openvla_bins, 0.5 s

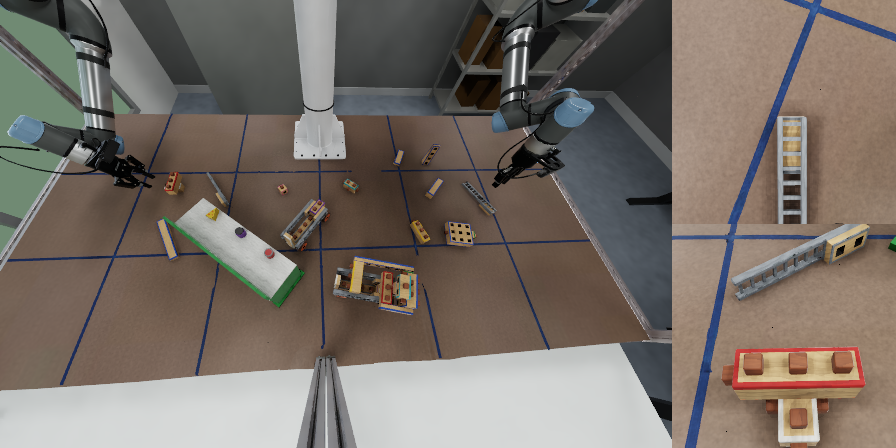R -780 -179 857, 46 34 82, 8 91 -42, 46. L 683 -171 854, -2 51 86, -91 34 -22, 46. Camera 809, 5 -42 -91

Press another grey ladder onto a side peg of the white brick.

135 132 141 128 128 128 135 133 144 134 128 128 128 134
